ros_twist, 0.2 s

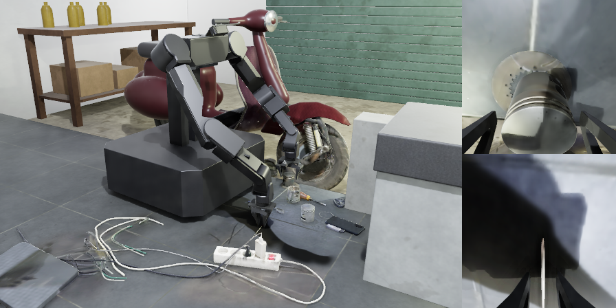R 520 -127 18, 0 -1 -100, 98 18 0, 24. L 409 314 51, -1 0 -100, -98 -18 1, 79. Base. Camera 1308 -1432 879, -55 76 -34, 81 59 0

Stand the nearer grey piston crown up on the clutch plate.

right_twist: {linear: {x: 0.013, y: 0.054, z: 0.070}, angular: {x: -0.03, y: -0.02, z: 0.09}}
right_gripper: {position: 0.025}
left_twist: {linear: {x: -0.006, y: -0.039, z: 0.034}, angular: {x: -0.03, y: 0.06, z: -0.02}}
left_gripper: {position: 0.080}
cmd_vel: {linear: {x: 0.000, y: 0.000}, angular: {z: 0.00}}
